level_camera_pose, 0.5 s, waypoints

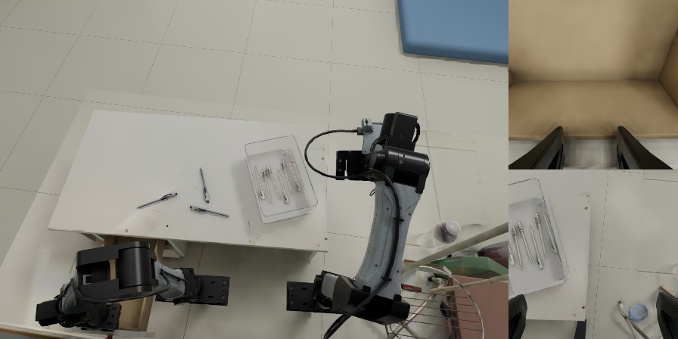R 269 681 366, 2 88 48, 100 -1 -3, 98. L -407 1014 22, -2 97 -23, 100 0 -7, 41. Camera 1258, 1 89 46, 100 -1 0
R567670341502588548600499497098 L398753256498597477600500493041

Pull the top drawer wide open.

L398753256498598478600501493041
